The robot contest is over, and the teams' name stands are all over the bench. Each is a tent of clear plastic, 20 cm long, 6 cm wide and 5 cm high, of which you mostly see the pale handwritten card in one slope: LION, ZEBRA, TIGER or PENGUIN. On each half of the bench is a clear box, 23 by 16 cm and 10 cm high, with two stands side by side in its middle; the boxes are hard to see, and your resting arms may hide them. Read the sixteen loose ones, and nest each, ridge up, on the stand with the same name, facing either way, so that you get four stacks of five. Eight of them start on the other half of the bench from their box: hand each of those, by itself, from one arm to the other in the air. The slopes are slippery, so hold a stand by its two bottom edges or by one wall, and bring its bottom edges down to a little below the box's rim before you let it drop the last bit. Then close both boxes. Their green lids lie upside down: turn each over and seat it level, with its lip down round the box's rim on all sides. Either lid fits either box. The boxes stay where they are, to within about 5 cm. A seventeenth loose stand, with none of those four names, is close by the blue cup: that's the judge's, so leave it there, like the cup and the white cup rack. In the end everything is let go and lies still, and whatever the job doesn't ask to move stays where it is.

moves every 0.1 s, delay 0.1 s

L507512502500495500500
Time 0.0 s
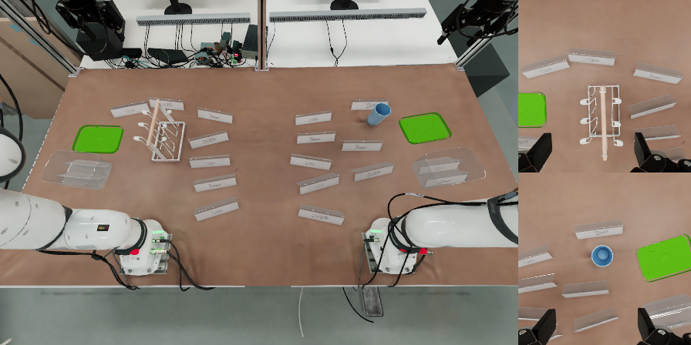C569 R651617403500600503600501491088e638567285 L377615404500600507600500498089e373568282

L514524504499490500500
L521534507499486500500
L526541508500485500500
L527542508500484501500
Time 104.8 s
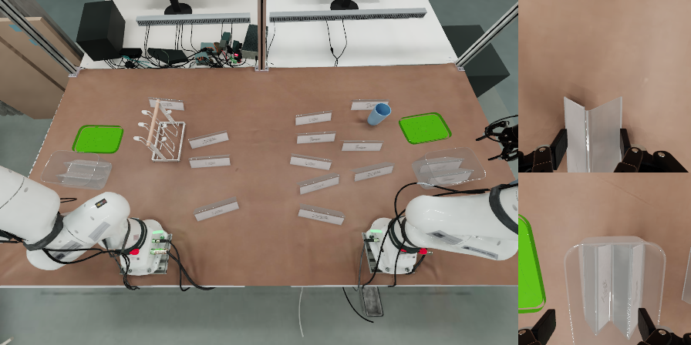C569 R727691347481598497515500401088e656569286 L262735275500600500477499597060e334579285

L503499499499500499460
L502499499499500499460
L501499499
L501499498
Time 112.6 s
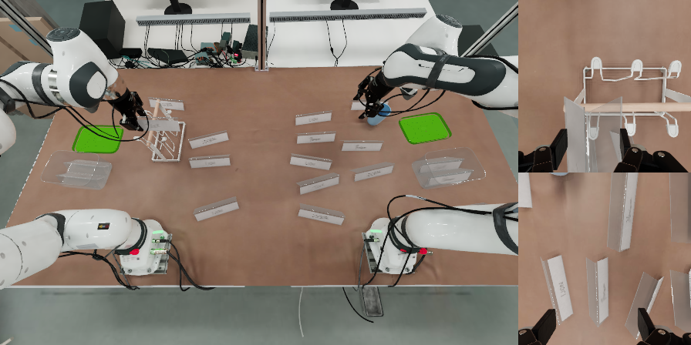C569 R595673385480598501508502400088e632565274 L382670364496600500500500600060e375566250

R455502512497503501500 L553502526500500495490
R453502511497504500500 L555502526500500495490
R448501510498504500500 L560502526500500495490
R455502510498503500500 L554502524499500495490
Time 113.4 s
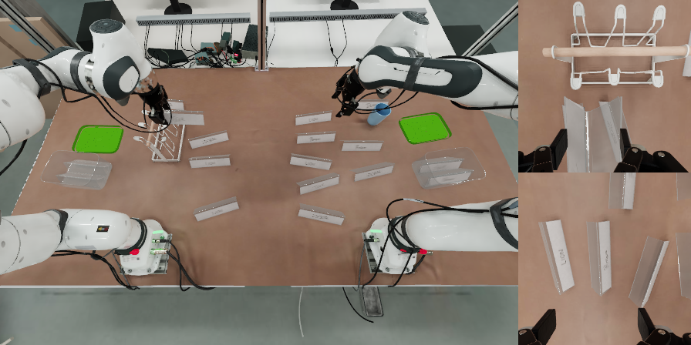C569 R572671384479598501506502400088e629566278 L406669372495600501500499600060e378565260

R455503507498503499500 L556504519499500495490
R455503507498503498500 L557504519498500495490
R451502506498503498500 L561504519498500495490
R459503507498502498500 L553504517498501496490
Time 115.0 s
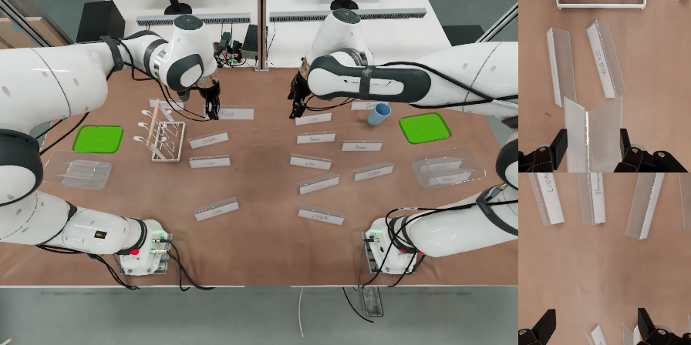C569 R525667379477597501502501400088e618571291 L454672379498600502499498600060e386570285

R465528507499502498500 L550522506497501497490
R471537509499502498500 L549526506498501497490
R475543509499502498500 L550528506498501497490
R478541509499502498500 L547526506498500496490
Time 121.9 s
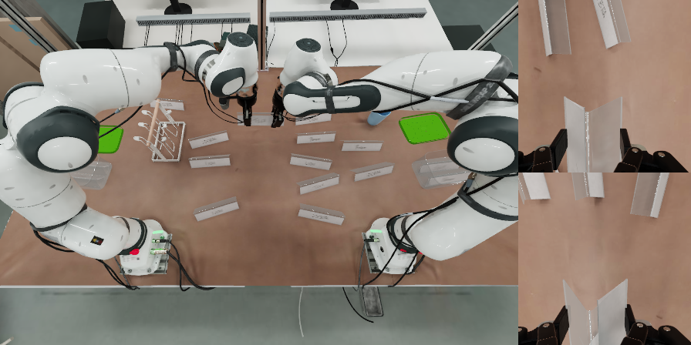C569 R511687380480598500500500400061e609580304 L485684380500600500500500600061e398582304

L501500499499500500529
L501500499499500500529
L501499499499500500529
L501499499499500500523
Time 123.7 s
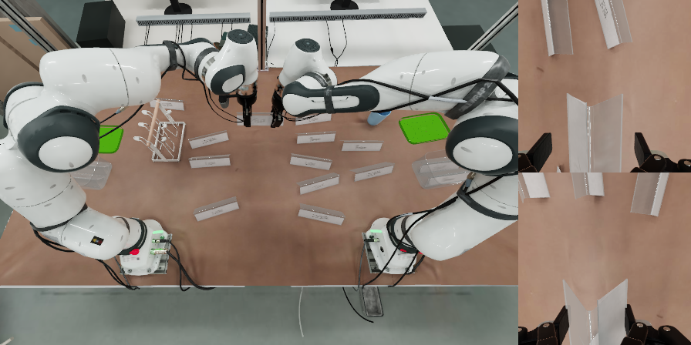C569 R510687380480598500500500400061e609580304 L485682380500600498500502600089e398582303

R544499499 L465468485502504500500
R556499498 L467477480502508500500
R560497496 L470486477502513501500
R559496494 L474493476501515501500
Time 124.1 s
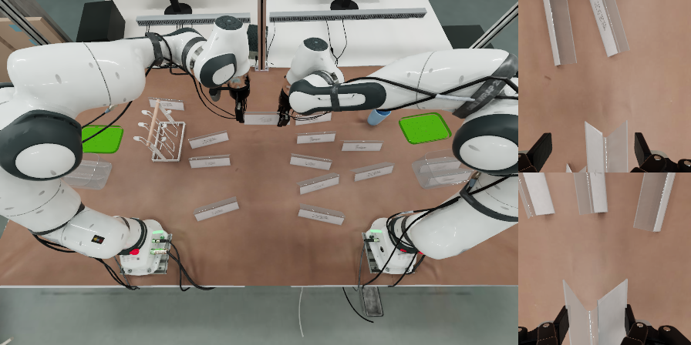C569 R519688382481598500500500400061e612578303 L479673378501600499506501600089e394577298

R558496493 L478498475501517501500
R557497493501498502490 L479501475501517500500
R555498494501498502490 L480502476502517500500
R555498495501498502490 L480502475502517500500
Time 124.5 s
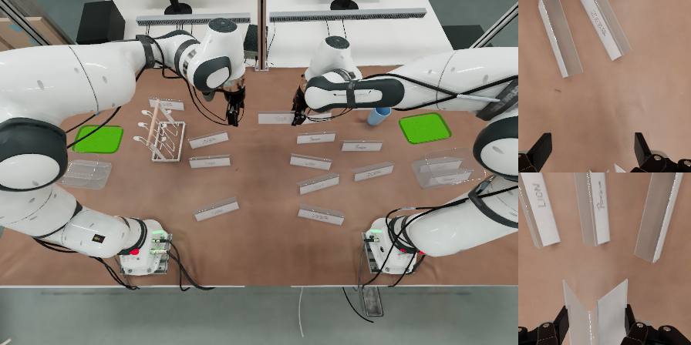C569 R535688383482598500501500400061e617574298 L475672372500600497523503597089e392574292

R555498496500498502490 L481503475503517500500
R553498496500498502490 L482503475503517499500
R554498496500498502490 L482504475503517499500
R554498495500498502490 L481505475504517499500
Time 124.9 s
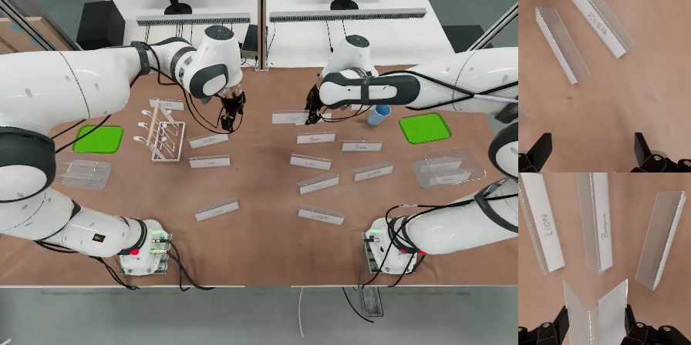C569 R550688385482598499503500400061e621572295 L473673365500600496540503591089e390571288

R553497494500498502490 L480505476504517499500
R553497493500498502490 L480505475504517499500
R553497492500498502490 L479505475504517500500
R552497492500498502490 L479504476504517500500
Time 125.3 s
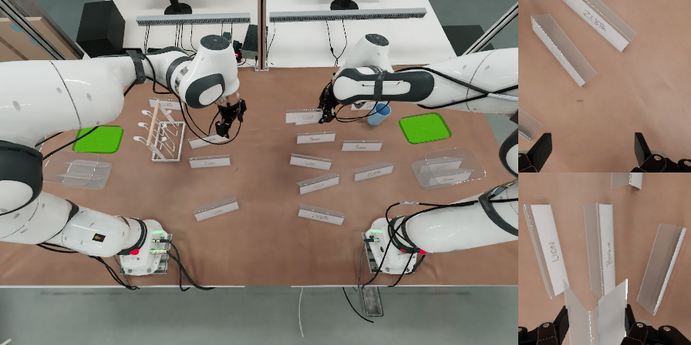C569 R564689387483598499505500400061e625570292 L471674358500600496557503582089e389569282

R552497490500498503490 L480505476504517500500
R552496489500498503490 L480505477504517499500
R551496489499498503490 L481505477504517499500
R551496488499498502490 L480505477504517499500
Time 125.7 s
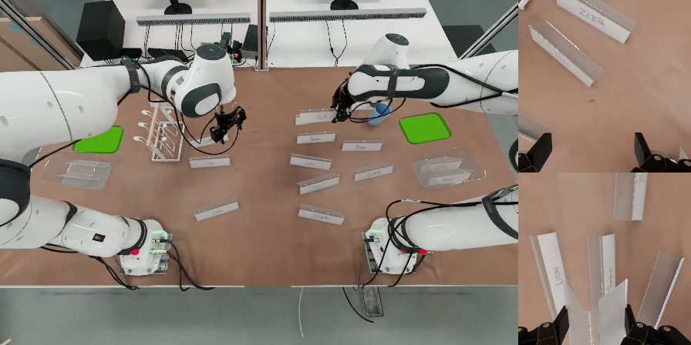C569 R579689388483598499506500400061e628569289 L469675352500600496571503570089e387568276

R550496487500498502490 L480505476505517500500
R548497487500498503490 L481505477505517500500
R548497485500498503490 L482505476505517499500
R549497484500498503490 L482506475505517499500
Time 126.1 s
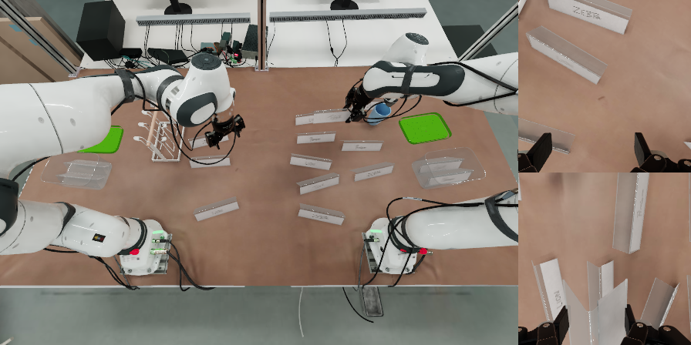C569 R594690388483599499508500400061e631568287 L467676345500600496583503556089e386566270

R548496484500498503490 L482506476505517499500
R547496484500498503490 L481506476505517500500
R547496483500498503490 L481506477505517500500
R546496483500498503490 L481505478504517499500
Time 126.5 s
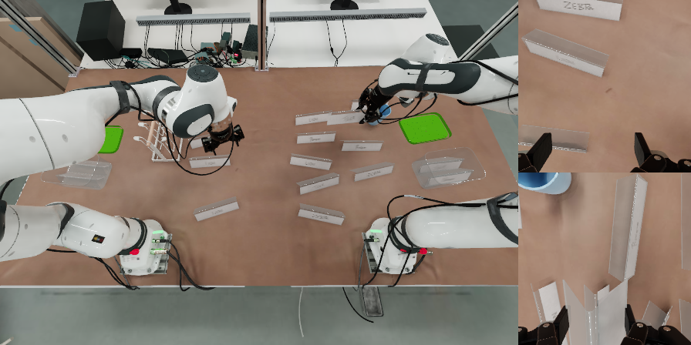C569 R609690388484599498510500400061e633567285 L465677338499600496592502539089e384566264

R546497482500498503490 L481506479504517499500
R546497481500498503490 L480506480504517499500
R545497481501498502490 L480507481505516499500
R546497480501497502490 L480508480505516499500
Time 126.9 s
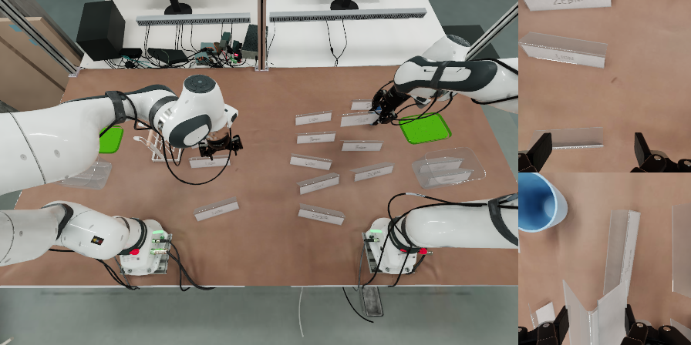C569 R623691386483599497511499401061e635567283 L463679331499600495598502522089e382566258

R546497479501497502490 L480508480505517498500
R546497478500497502490 L481508481505517498500
R546497477500497501490 L480509482504517498500
R547497477501497501490 L481509482504517499500
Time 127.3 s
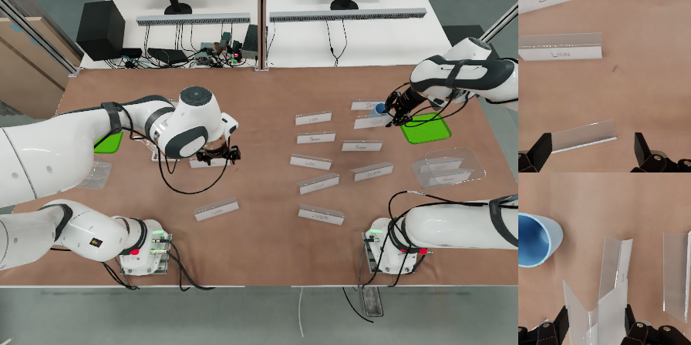C569 R637691384482598497513499401061e638566282 L461681325499600496600501503089e380566254

R546497477501497500490 L481510483504516499500
R546497475 L482510484505516498500
R545497474 L482511484505517498500
R544497474 L481511484505517498500
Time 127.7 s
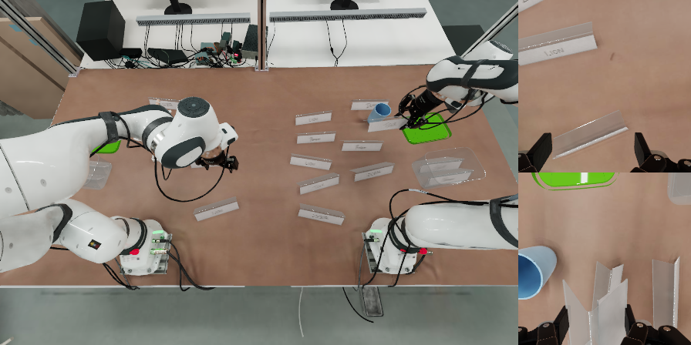C569 R652691380483598497514500401061e640566281 L459683319499600496599501485089e377566250

R544497473 L481512484504517498500
R544497473 L482512485504517498500
R542498473 L482512486504516498500
R542498473 L483513486504517498500
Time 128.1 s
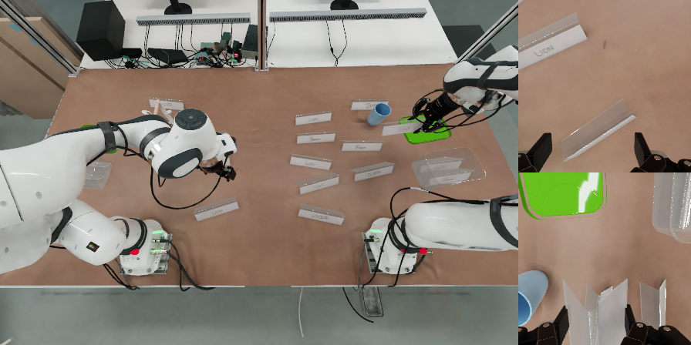C569 R666692376483598497514500401061e642566281 L457686313498600496594500467089e375566248

R542498473 L483513486504517498500
R541498474 L483514487504517498500
R541498474 L483514487504517498500
R542499474 L483515488504517498500
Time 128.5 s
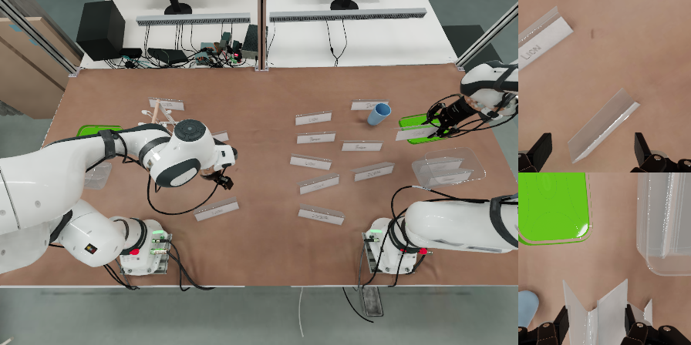C569 R680692370483599498514500401061e644566280 L455690308498600496587500450089e373566247

R541499475 L483515488504517497500
R542499476 L483515488504517497500
R543500476 L483516488504517497500
R543501477 L483516489504517498500
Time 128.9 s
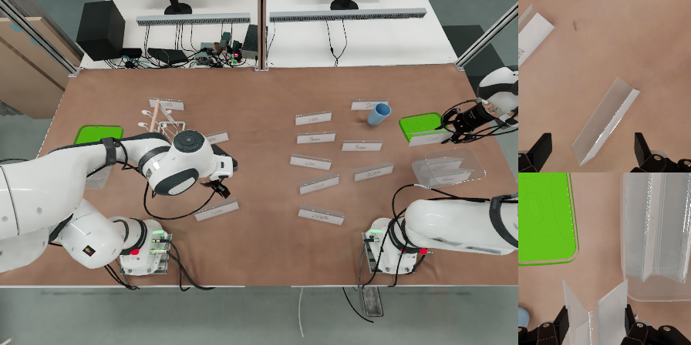C569 R692692364483599498514501401061e646566279 L454694304498600496576499435089e372566246

R545503477499498502490 L484516490504517498500
R545504476499498502490 L484517490504517497500
R545505477499498501490 L485517491504517497500
R545506477 L485519491504517497500
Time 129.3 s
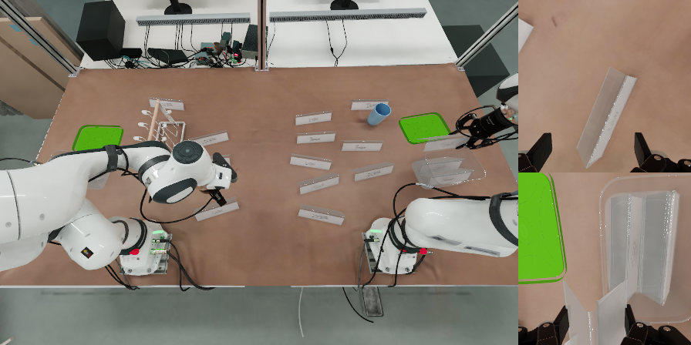C569 R705691357483598499514501401061e649567279 L452699299498600497563499422089e371566247

R545506477498498501490 L485520491503517498500
R544506477498497502490 L486520491503517498500
R541516479498497502490 L487520492503516498500
R538526481 L489521493502515498500
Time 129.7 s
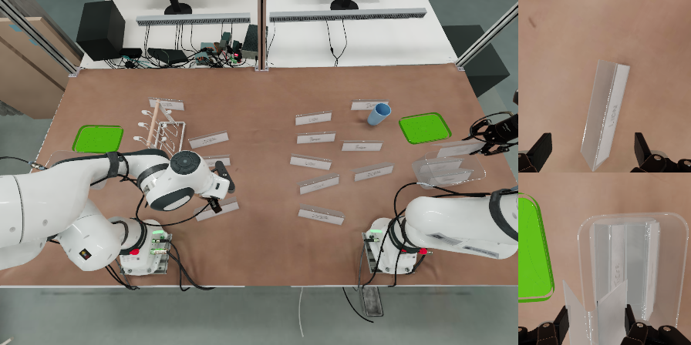C569 R718692351483599498514501401061e652568282 L450703296499600498548499412089e370566247

R532532484 L489520494502513499500
R522538492 L490518496502510499500
R513539499 L491515498502508499500
R507537503 L492512500502506499500
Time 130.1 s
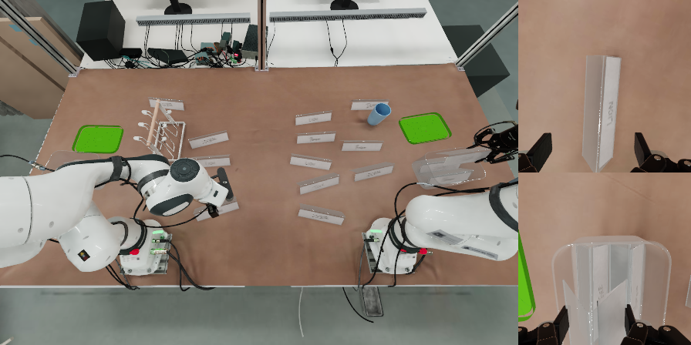C569 R726700345483598495516498401061e657571288 L449707293499600498537499407089e371566248

R504532504503500501490 L492510501502505499500
R503526505503500501490 L492509502502504499500
R502518505503500501490 L491508502502503499500
R501515505504500501490 L491507502502502499500e499501494
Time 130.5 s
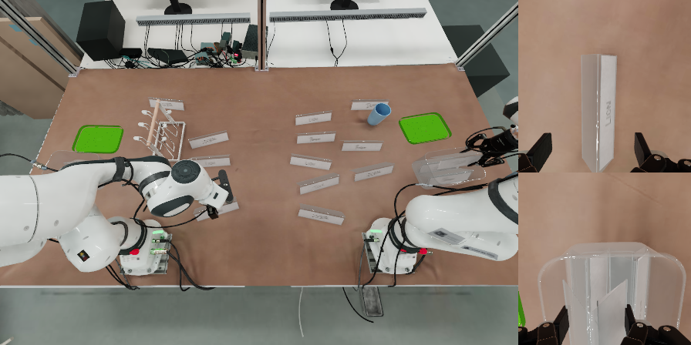C569 R727709345483598494516497401061e659573294 L449709292499600498533498406089e372566249

R501513505504500501490 L491507503503502499500
R501513504504500501490 L492506503503501498500
R501514503503500501490 L491506504503501499500
R501515503503500502490 L491505505
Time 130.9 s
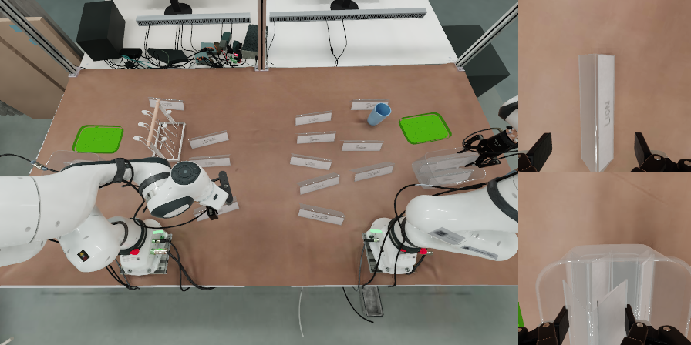C569 R727712346483598494516497401061e660575296 L449710292499600498531498405089e372566249

R501515503503500502490 L493502504
R501512503503500501490 L497499503
R502509503503500501490 L499498502
R502506503504500501490 L500497501
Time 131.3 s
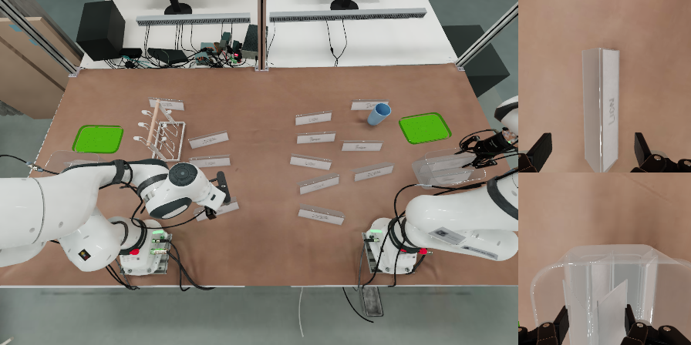C569 R727715346483598494516497401061e661575298 L447711293499600499531500405089e373566249

R502504503504501501490 L500497500
R502504503504501501490 L500497500
R502504502503500501490 L499498500
R502504501
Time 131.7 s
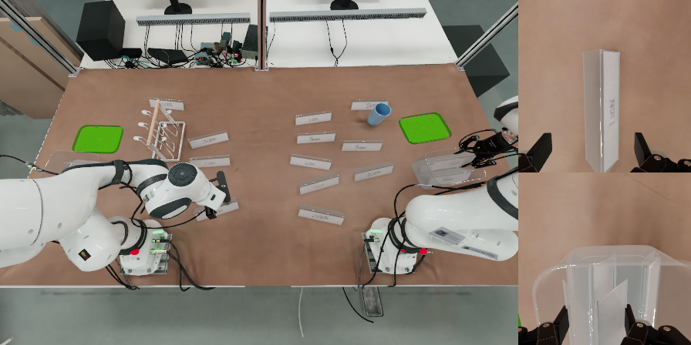C569 R727715347483598495516498401061e661576298 L448711293500600500531500405089e372566248

R501503500
R500502500
hold
hold
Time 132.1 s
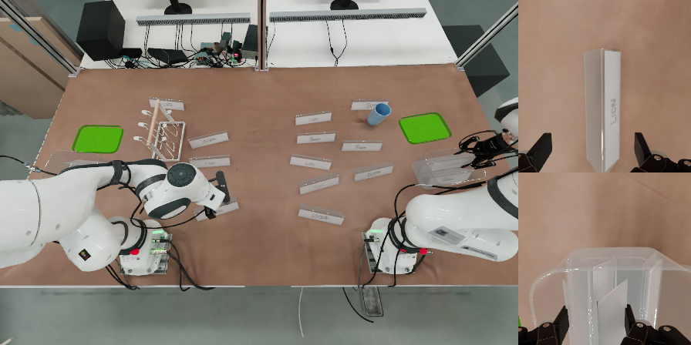C569 R727716347482598497516500401061e662576298 L447711293500600500531500405089e372566248

hold
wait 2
R500499500500500500514
R500499500500500500509
R500499500500500500509
